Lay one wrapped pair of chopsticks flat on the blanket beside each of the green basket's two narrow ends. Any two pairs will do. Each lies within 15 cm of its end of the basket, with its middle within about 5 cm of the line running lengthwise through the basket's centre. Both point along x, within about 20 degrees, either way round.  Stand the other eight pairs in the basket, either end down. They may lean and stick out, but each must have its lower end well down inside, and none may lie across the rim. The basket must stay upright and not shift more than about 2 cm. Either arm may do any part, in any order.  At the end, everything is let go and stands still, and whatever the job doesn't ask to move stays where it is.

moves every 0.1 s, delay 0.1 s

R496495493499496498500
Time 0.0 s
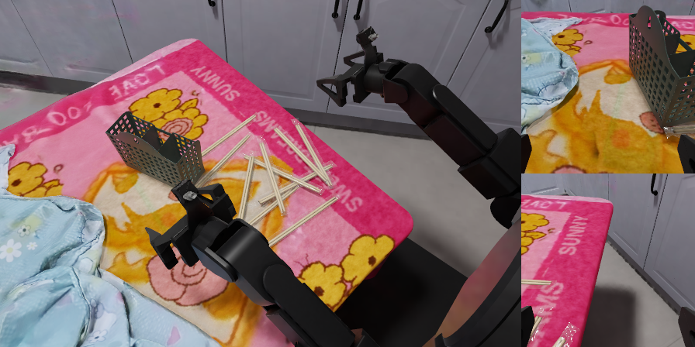C555 R536643424430535562566501575099e631655356 L459644336429536560566503575099e540654252

R493490486499492495500 L502500502
R488479478499487494500 L502500502
R485469474499483494500
R484464472500482495500
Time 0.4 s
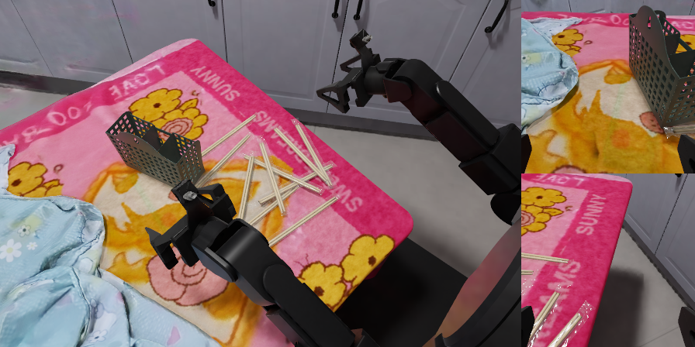C555 R534643417427547550556499583099e631654360 L459644336429536560566503575099e540654252

R486465472501483494500
R487467470500483494500
R487467470499483494500
R490468469499483493500
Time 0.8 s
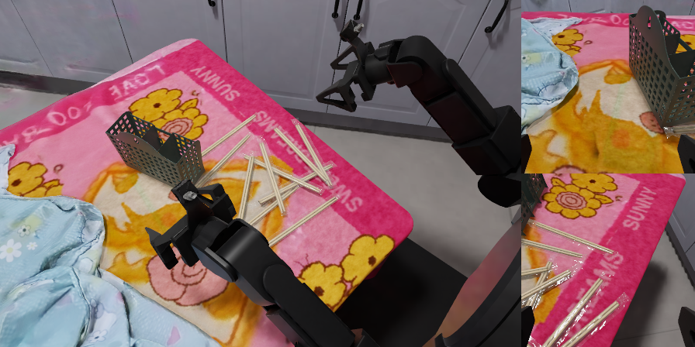C555 R530634405425559529534497594099e626652371 L459644336429536560566503575099e540654252

R490468468500483493500
R493468467500483493500e487471564
R494468466499483493500e497440601
R501471468504482489500
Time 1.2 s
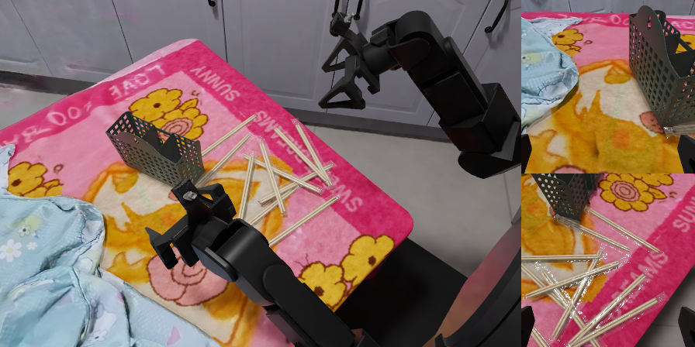C555 R526624391428569507512503599099e618644388 L459644336429536560566503575099e540654252

R500471464503482489500
R498481473502488496500
R500491490503494500500
R503503497
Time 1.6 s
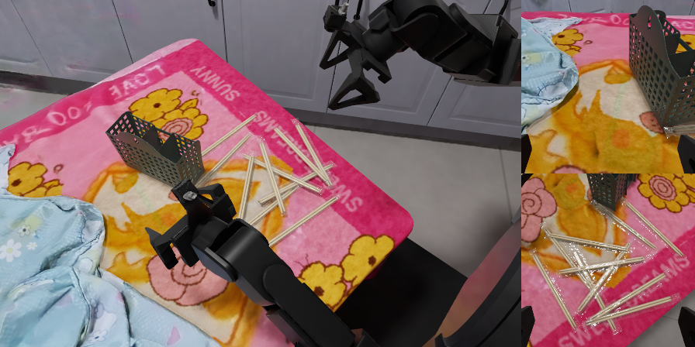C555 R525615381436577497494500600099e613619418 L459644336429536560566503575099e540654252

R502502499
R502503499
R502502499
R502502499
R501501499
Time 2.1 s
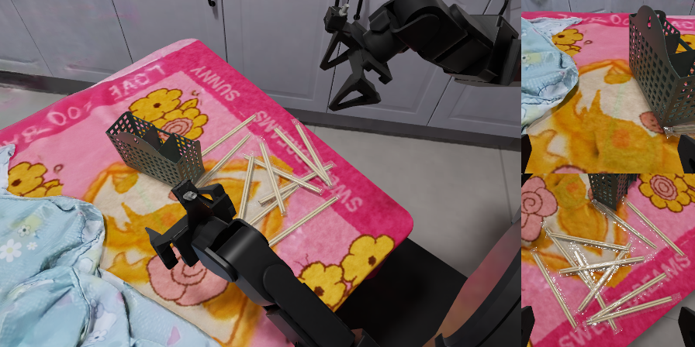C555 R526615381436577496494500600099e613619418 L459644336429536560566503575099e540654252

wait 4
R493508509501497501492
R486516518502493502492
R483525533502495500480e519478514
R481527537502496499485e515475516
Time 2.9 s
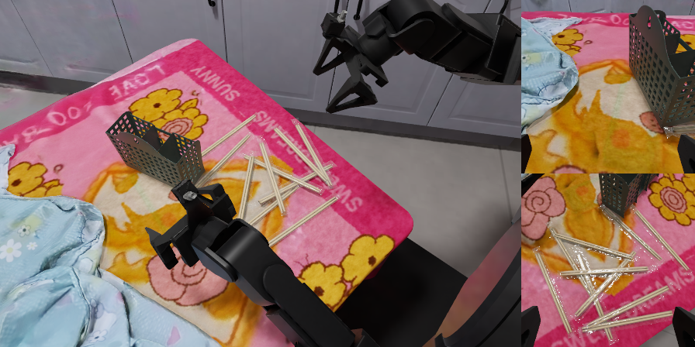C555 R523618382433574490483499599088e617618419 L459644336429536560566503575099e540654252

R482527538505495498492
R483513528503498500500
R485514528502498500486
R482515527503493502486
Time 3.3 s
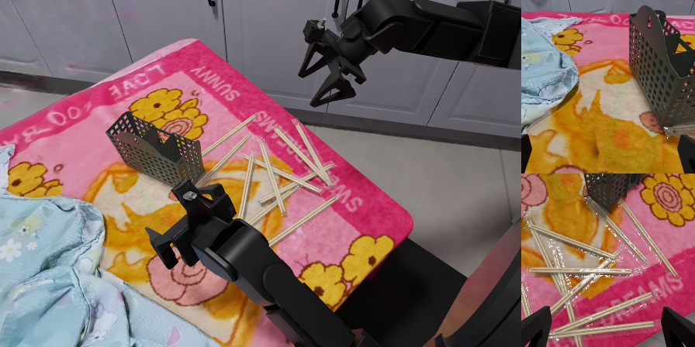C555 R518627392434574487475496597073e621612423 L459644336429536560566503575099e540654252

R480521537503494501491
R485515533
R486515532502498500485
R483516530503493502485
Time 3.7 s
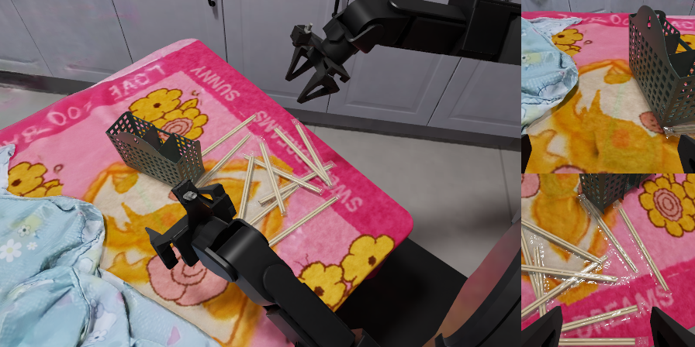C555 R513634399434573480465493593057e620609424 L459644336429536560566503575099e540654252

R481521540503494501491
R485514534503498500500
R485515533503498500486
R481516528503492502486
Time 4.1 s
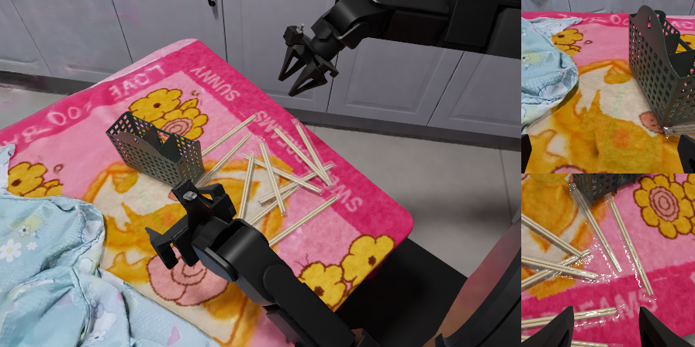C555 R510641409435571475456491589042e617606426 L459644336429536560566503575099e540654252

R478520536503492501491
R484514532503497499500
R484515531502497499500
R482518528503491500500
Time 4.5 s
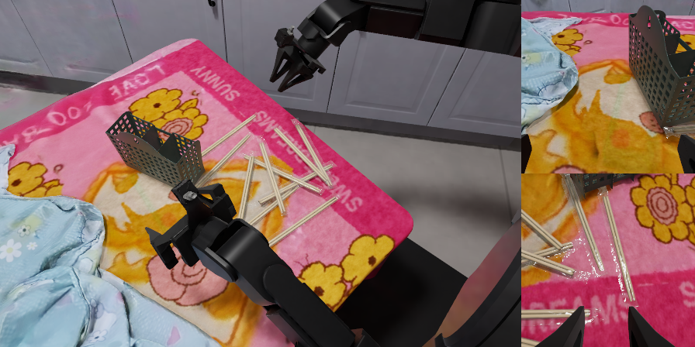C555 R505648417437570468445488582029e609604427 L459644336429536560566503575099e540654252

R477523534502492499500
R483513528502497499500
R486518520502499498500
R485524509502494499500
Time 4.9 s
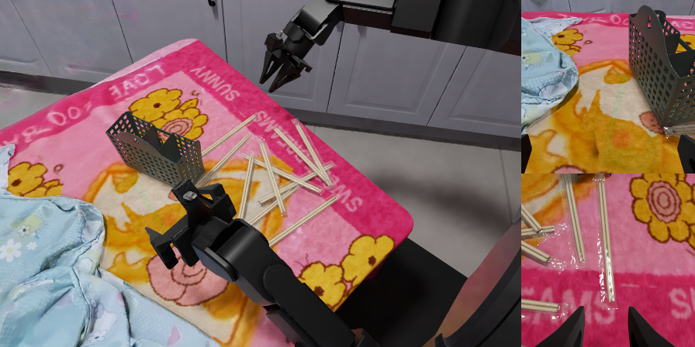C555 R500655425440570461435486575029e595600426 L459644336429536560566503575099e540654252

R483527509502495497500
R484514506502497498500
R489510507
R492510505
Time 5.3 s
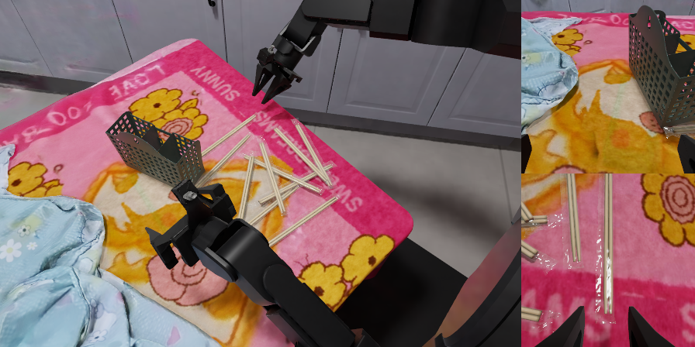C555 R495665424444570456430487570029e584598424 L459644336429536560566503575099e540654252

R493510504
R493508501
R492507498
R493506499
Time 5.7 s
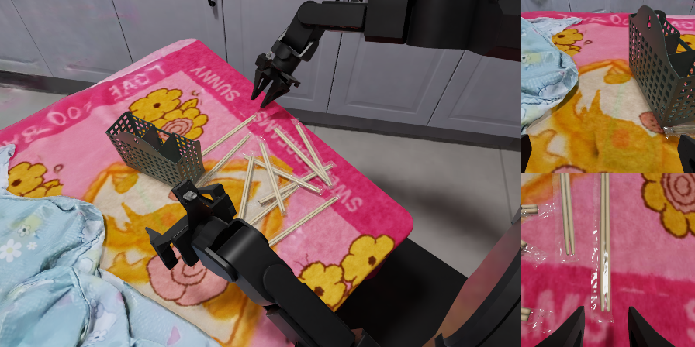C555 R494669425443571457430487571029e581598422 L459644336429536560566503575099e540654252

R495506501
R495506501
R495507500
R495504501
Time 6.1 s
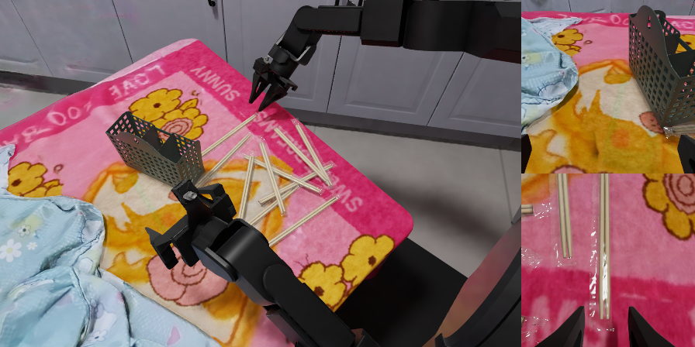C555 R493671424443570457431487571029e579598421 L459644336429536560566503575099e540654252

R496502502
R497500503
R497499502
R497499502
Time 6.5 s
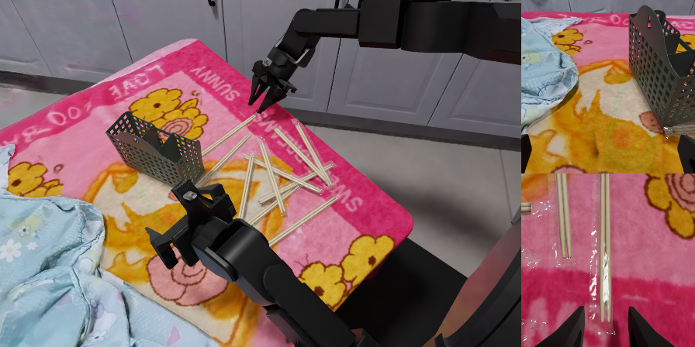C555 R493672424444571457431487571029e578599420 L459644336429536560566503575099e540654252

R496497502
R498500501
R498498501
R498498502
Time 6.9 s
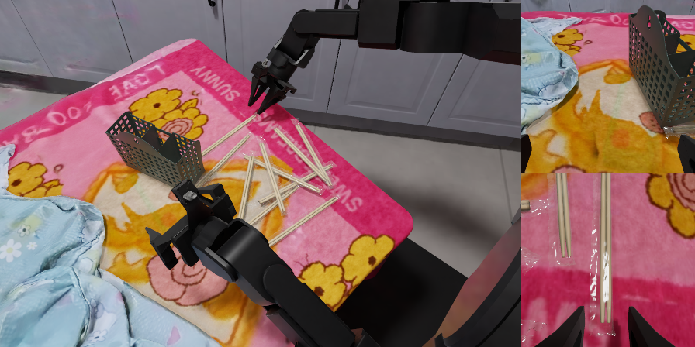C555 R493673424444571458430487571029e577599420 L459644336429536560566503575099e540654252

R498498502
R499498502
R499497501
R499498500
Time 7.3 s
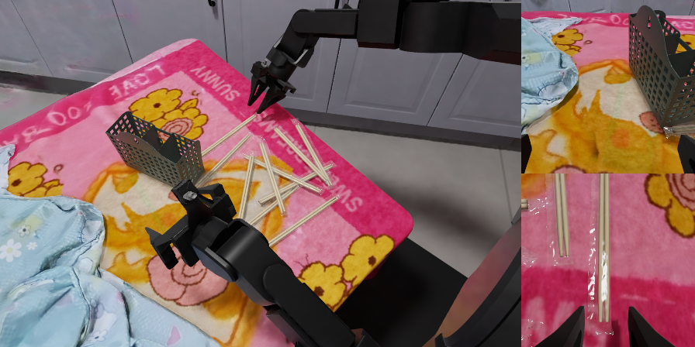C555 R493673424444572458430487570029e577598420 L459644336429536560566503575099e540654252

R499498500
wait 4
R497503497
R494506493499499500500
R492509489
R492514490
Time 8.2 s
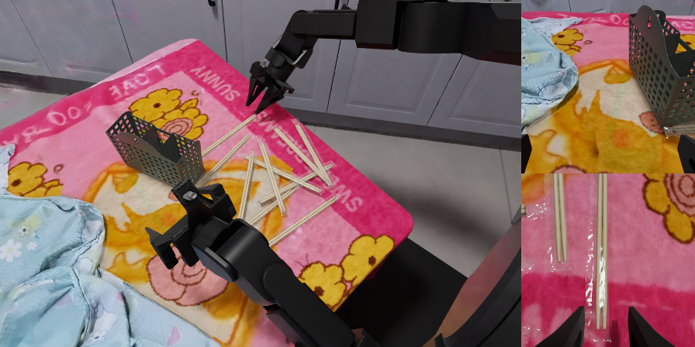C555 R491673423443571457430486570029e575598419 L459644336429536560566503575099e540654252

R495514494
R499515497
R500512499
R501511498
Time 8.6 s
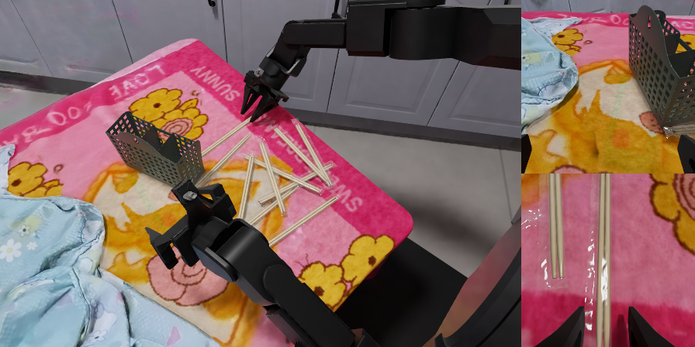C555 R488676420444570457430486570029e570599416 L459644336429536560566503575099e540654252

R501510498
R501508498
R502507499501500499495
R502505499501500499495
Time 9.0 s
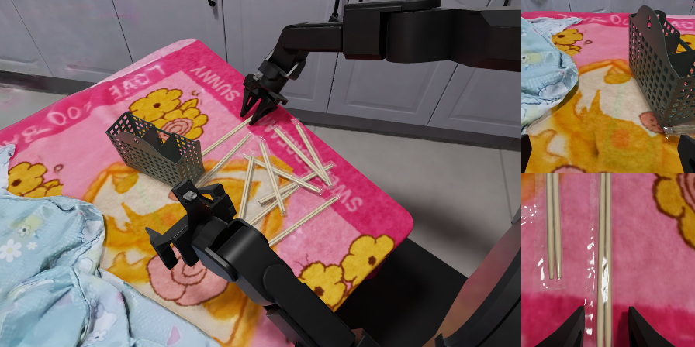C555 R488678420444571457430486570029e568599415 L459644336429536560566503575099e540654252

R502504498500499499492
R502504498500500499492
R503505499501500499492
R501503499500500500492
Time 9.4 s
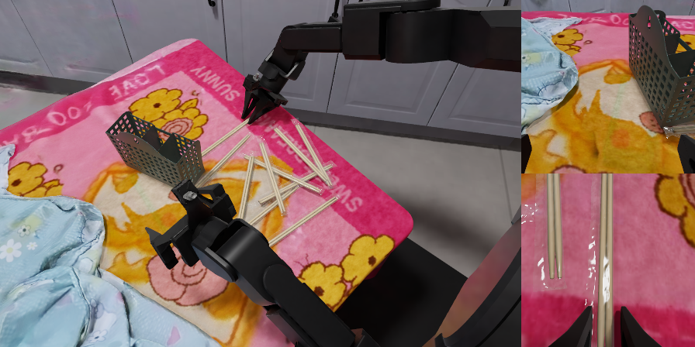C555 R488679420444572458429486569018e568599414 L459644336429536560566503575099e540654252

R502503497499500500493
R502503498499500499495
R503503498499500499495
R501502498499500500495
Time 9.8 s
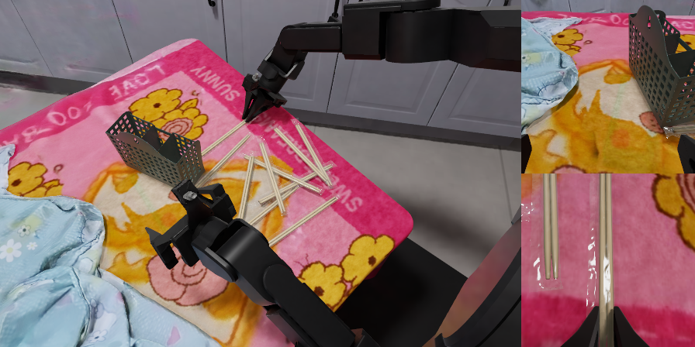C555 R487678420444572458430485569009e568599414 L459644336429536560566503575099e540654252

R502503500499500500495
R505492502499500499506
R509483508
R510464509
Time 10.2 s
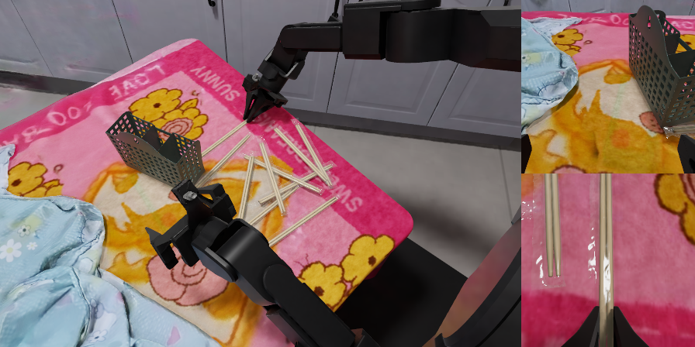C555 R488678420446573458429487569009e569599415 L459644336429536560566503575099e540654252

R512454517500500503500
R505464511500499504500
R496480500500498504500
R492489496500499503500
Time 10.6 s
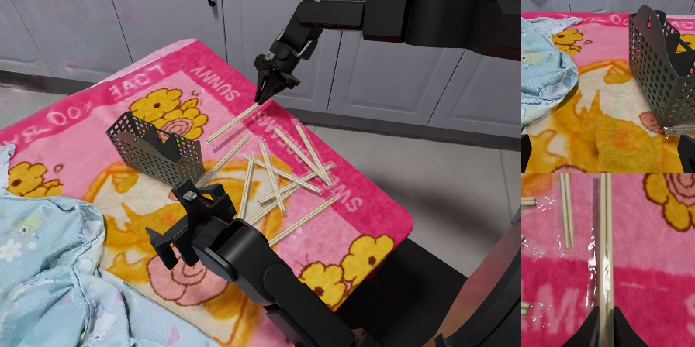C555 R495669426446574459430488571009e580597422 L459644336429536560566503575099e540654252

R490489494499499503500
R492490495499499503500
R493492497
R494492498
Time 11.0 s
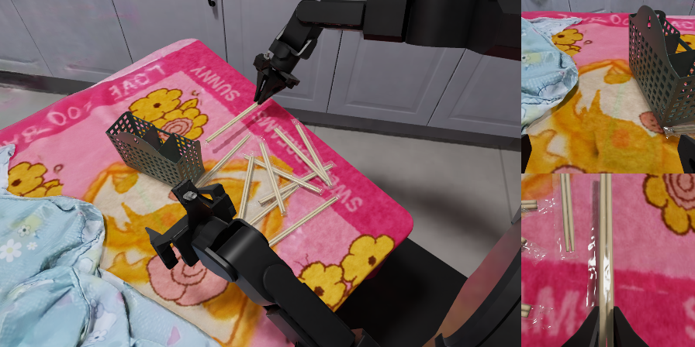C555 R495668425446573459430488570009e580597423 L459644336429536560566503575099e540654252

R496494499
R496494500
R498496500
R499498501
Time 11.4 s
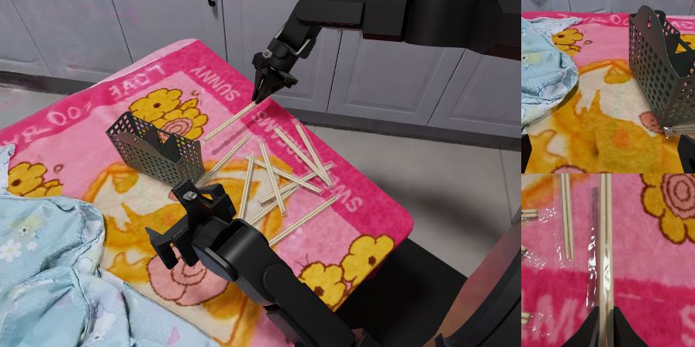C555 R493667425445572458429487570009e580597423 L459644336429536560566503575099e540654252

hold
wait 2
R495501499501505501500
R489501497502509501500
R485503489501512503500
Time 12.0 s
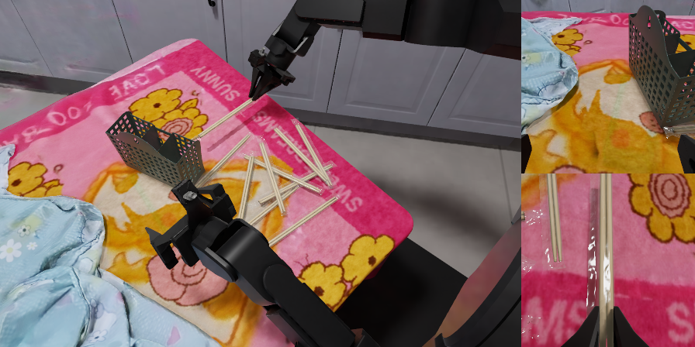C555 R490664426442573463433484573009e581598422 L459644336429536560566503575099e540654252

R487515484502516501500
R487516481502516501500
R484510479502515502500
R481506481502516503500
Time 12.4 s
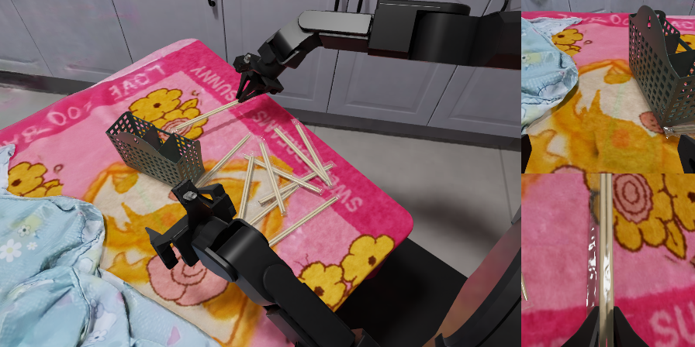C555 R483666425434573484454477586009e585608419 L459644336429536560566503575099e540654252

R479506476501515504500
R476512475502513502500
R472515476503510501500
R476514481503507501500
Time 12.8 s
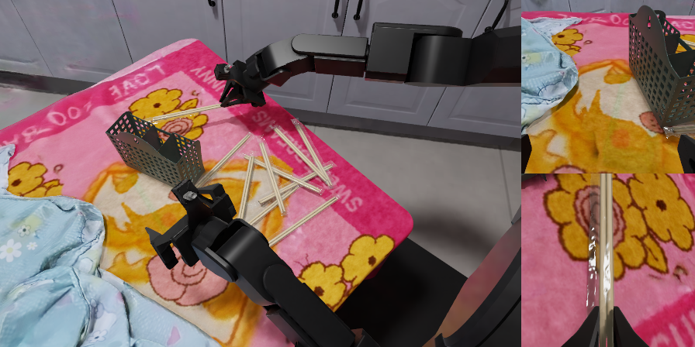C555 R472665420428569503476471592009e582615413 L459644336429536560566503575099e540654252

R478519486502503499500
R479524493503501497500
R479524500505501496500
R482514500505501498500
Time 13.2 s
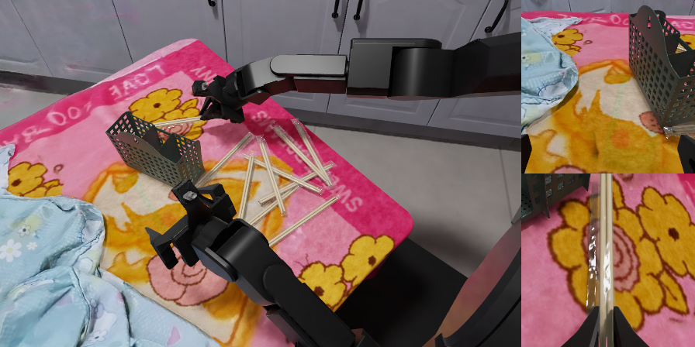C555 R461669413426567507480468593009e571616406 L459644336429536560566503575099e540654252

R486513498503500498500e477494486
R492518500502500497500
R494518502501502497500
R494512503502501497500
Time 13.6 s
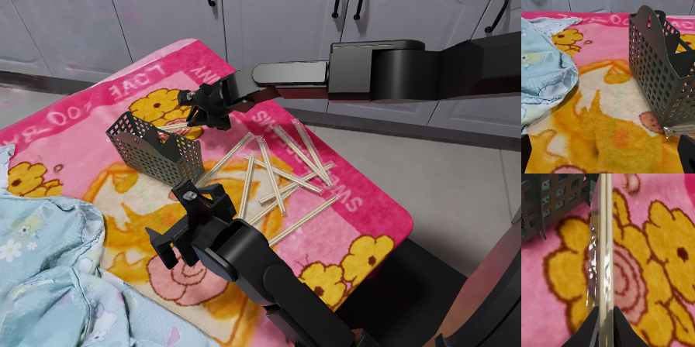C555 R453672411426567508479466592009e562613401 L459644336429536560566503575099e540654252

R498509503502500498500
R499509504502501498500
R501513502502501497500
R499513500502500497500
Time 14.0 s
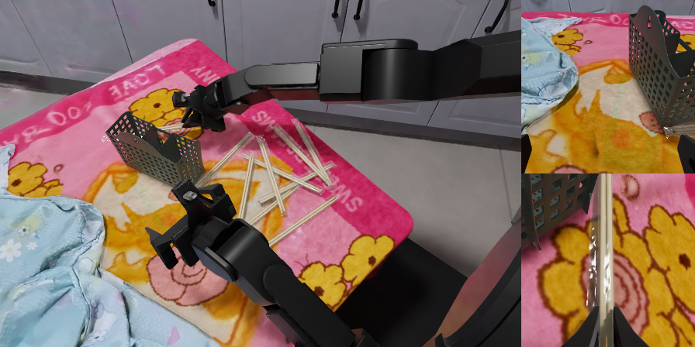C555 R451673411426567509481466592009e557611398 L459644336429536560566503575099e540654252

R497510499502499498500
R499509502502500498500
R502510504503501497500
R504510504502500497515
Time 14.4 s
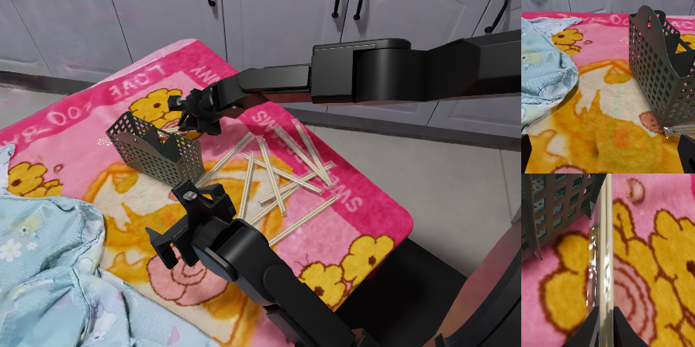C555 R448674410426566509481466592009e553609395 L459644336429536560566503575099e540654252

R504508503502500498515
R503505504502500498511
R503505502
R504505502502499498500
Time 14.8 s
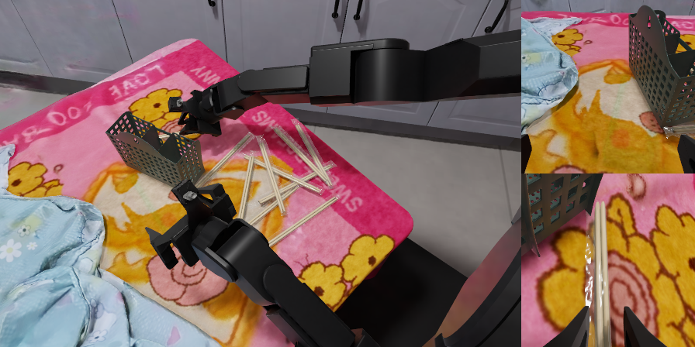C555 R449675410426567509481466592023e552608394 L459644336429536560566503575099e540654252

R503505502
R503504501
R502504501
R501502500
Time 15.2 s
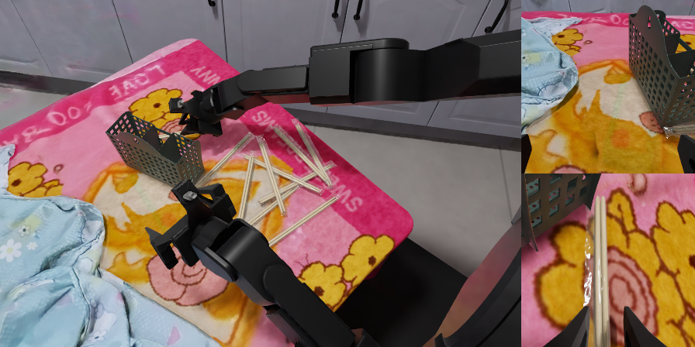C555 R449676411427567510480465591023e552608394 L459644336429536560566503575099e540654252

R501502501
hold
hold
hold
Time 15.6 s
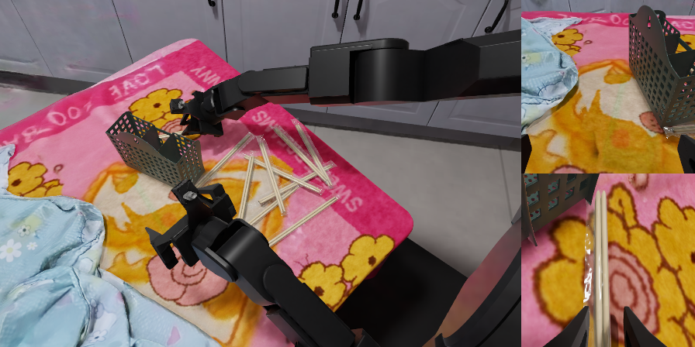C555 R450677411427568510480465591023e552608394 L459644336429536560566503575099e540654252

hold
hold
hold
hold
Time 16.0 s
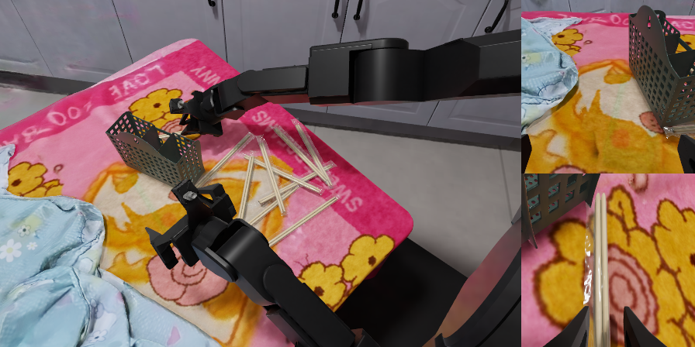C555 R449676411427568510480465591023e553608395 L459644336429536560566503575099e540654252

hold
R505497501498504502500
R510494502495507503500
R512492496490508508500
R520500501489511507500
R516503500491508505500
